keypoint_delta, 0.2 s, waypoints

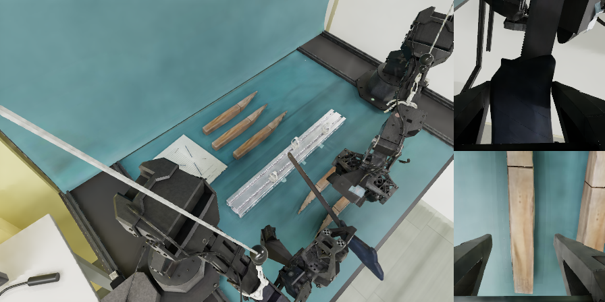R 335 707 356, 0 100 0, -67 0 74, 47. L 251 609 198, 76 8 64, -6 -98 20, 45. Camera 792, 0 83 56, 100 0 0

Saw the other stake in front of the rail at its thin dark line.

R511541507503501497497501504 L501500500502544492497456509
